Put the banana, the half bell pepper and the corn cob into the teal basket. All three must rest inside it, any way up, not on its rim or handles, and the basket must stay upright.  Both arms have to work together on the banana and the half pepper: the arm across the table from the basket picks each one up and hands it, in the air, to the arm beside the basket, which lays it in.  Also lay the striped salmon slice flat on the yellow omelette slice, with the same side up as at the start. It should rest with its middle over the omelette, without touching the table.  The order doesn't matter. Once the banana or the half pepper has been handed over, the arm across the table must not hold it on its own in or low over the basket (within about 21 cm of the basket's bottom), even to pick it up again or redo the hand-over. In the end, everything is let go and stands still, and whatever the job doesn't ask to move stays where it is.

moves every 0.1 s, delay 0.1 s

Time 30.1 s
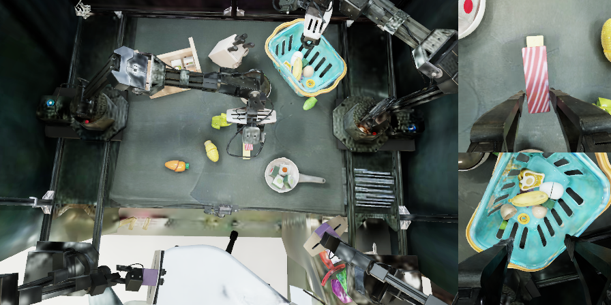C578 R564695382500600500533500594057 L519732314500594466400500502025

L497530485
L495532491500500503490
L495530496501500504490
L495528496501500504490
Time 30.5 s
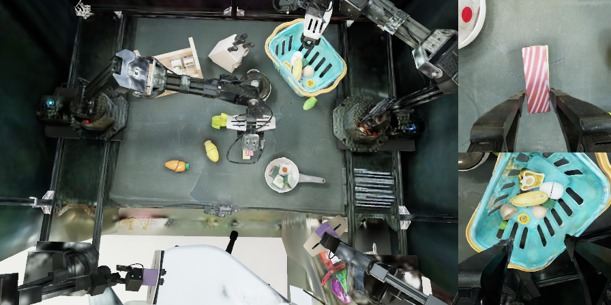C578 R564695382500600500533500594057 L519737310501594466400502502025

L495527497500500503490
L495522498
L494518497500501503490
L494515497501501503490
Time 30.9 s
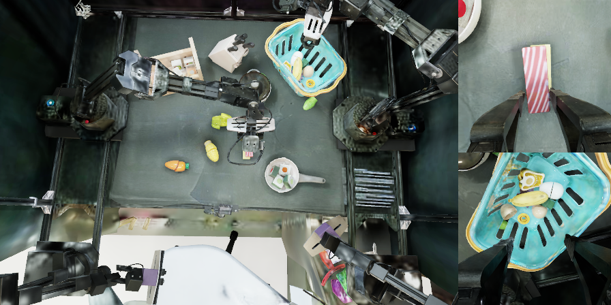C578 R564695382500600500533500594057 L520741310501594466400502501025

L494514498501501503490
L494513498501501504514
L494513498500501504513
L495509497500501502510
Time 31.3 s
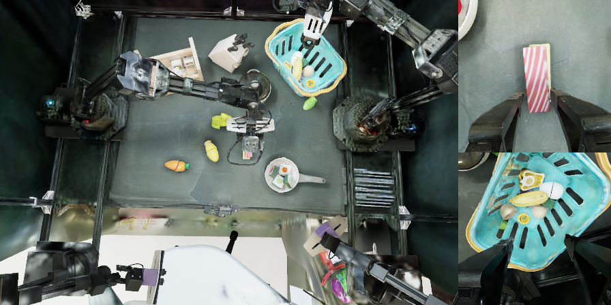C578 R564695382500600500533500594057 L519743310499594466400500502035

L498504497
L499492498
L499480500
L492460509502498501500
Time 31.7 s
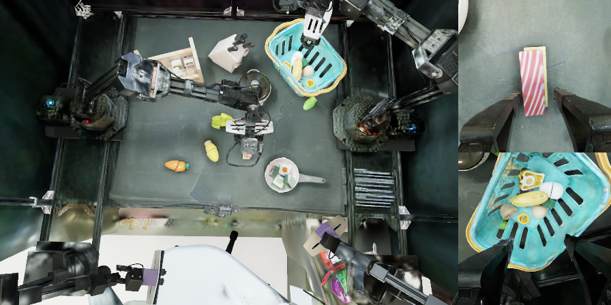C578 R564695382500600500533500594057 L517743309497594467400498503037

L488441518504495500500
L474436534506490500500
L461444548508487501500
L454450558510485502500
